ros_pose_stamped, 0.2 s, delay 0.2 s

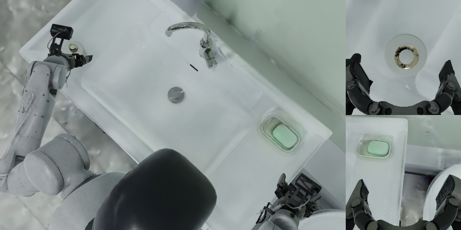R 454 -240 169, 81 13 -57, 15 -99 -1, 121. L 257 618 61, 50 35 -79, 57 -82 0, 121. Camera 97 -48 1518, 17 17 -97, 71 -70 0
right_pose: {position: {x: 0.4541, y: -0.2405, z: 0.1692}, orientation: {x: -0.883, y: -0.065, z: -0.463, w: 0.040}}
right_gripper: {position: 0.1206}
left_pose: {position: {x: 0.2566, y: 0.6181, z: 0.0614}, orientation: {x: -0.902, y: -0.285, z: -0.309, w: 0.098}}
left_gripper: {position: 0.1206}

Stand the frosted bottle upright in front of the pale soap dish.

left_pose: {position: {x: 0.2629, y: 0.6213, z: 0.0534}, orientation: {x: -0.903, y: -0.282, z: -0.309, w: 0.097}}
left_gripper: {position: 0.0578}
